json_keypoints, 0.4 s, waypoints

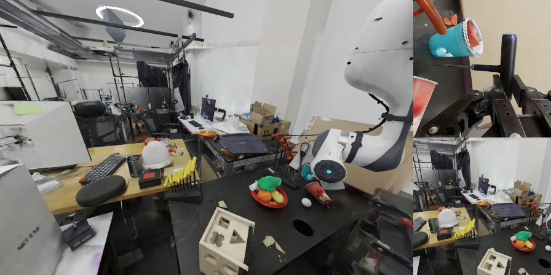R 376 -284 221, 12 -94 -33, -24 -35 91, 15. Camera 325 529 564, 71 -61 -35, -65 -76 1
{"arm": {"points": [361.9, -172.1, 261.5, 380.0, -278.1, 205.5, 371.6, -290.5, 237.5]}}

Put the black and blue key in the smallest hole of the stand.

{"arm": {"points": [381.2, -188.7, 233.3, 399.6, -294.6, 179.1, 395.0, -302.6, 196.9]}}
